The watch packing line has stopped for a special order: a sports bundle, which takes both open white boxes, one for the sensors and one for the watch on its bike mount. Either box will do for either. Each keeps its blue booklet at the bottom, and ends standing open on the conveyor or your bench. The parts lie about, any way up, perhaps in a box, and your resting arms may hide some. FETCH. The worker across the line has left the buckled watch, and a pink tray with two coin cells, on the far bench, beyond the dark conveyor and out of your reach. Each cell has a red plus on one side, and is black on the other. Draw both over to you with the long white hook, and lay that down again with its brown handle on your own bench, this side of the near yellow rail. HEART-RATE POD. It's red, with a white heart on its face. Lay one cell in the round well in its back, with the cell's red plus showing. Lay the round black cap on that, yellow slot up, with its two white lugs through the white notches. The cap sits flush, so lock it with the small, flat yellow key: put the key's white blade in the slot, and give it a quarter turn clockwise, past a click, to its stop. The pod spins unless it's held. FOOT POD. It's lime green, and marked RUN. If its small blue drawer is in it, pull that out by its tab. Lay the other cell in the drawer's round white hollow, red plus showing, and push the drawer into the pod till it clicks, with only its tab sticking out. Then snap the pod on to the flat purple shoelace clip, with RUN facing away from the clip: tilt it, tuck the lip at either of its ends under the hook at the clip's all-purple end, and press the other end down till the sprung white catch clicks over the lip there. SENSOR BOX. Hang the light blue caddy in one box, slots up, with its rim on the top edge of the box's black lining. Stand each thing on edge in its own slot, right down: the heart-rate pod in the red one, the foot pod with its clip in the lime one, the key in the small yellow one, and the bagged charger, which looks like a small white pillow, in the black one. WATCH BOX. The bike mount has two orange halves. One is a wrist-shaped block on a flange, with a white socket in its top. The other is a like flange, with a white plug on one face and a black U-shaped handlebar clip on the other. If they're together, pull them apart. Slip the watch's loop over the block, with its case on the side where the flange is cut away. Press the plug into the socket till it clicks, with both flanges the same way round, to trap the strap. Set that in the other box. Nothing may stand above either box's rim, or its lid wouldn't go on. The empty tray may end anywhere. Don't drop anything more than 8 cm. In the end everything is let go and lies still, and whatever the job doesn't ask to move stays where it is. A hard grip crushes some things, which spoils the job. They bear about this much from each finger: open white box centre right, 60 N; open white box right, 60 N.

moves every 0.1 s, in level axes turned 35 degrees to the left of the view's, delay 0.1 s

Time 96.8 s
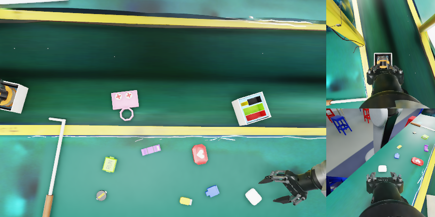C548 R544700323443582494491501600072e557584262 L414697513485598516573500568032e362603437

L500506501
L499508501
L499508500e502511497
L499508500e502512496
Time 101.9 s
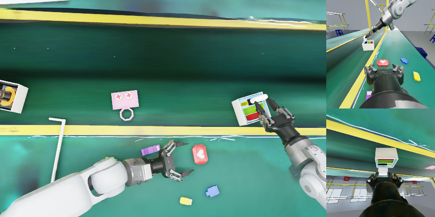C548 R584690390526557578405501531038e556591261 L514704382579550465459501409087e372630426

hold
R501505500499501501490
R501509499
R500508498
R500508498
R499508499
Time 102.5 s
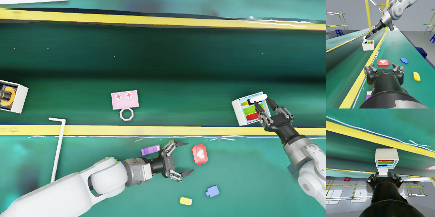C548 R585692390526557578405501532038e557591262 L514704382579550465459501409087e372630426

R499509498
R499510498
R499510498
R499510498
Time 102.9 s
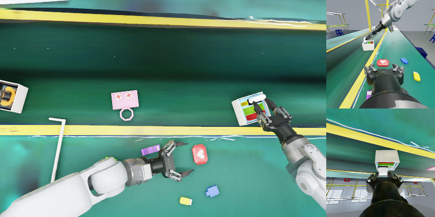C548 R585695391526557578405500532038e557592264 L514704382579550465459501409087e372630426

R500507498
R499506497
R499506496
R499506496
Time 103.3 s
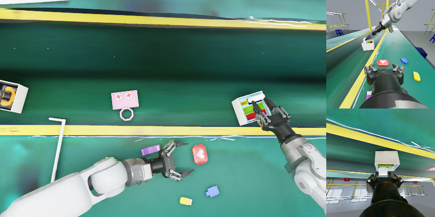C548 R585696391526556578405500532038e557593264 L514704382579550465459501409087e372630426

R499506496
R499506495
R499506496
R499506496
R499505496
R499505496
R499505496
R499505496
R499505496
R499501498
R500496500500500500490
R499495499500501501490
R499494497500502502490
R499498499
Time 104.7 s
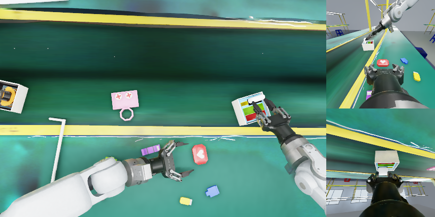C548 R585695390526557577405500532038e557593264 L514704382579550465459501409087e372630426

R500501501
R500504502
R501505502
R501503501
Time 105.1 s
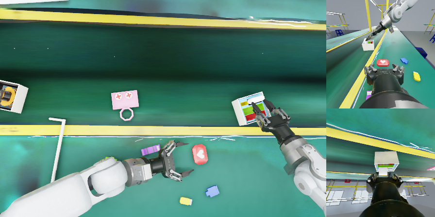C548 R585697390527558577406499533038e557593264 L514704382579550465459501409087e372630426

hold
R499498502
R499497502
R499497502
R500498501
R500498501
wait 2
R500502501
R500505500
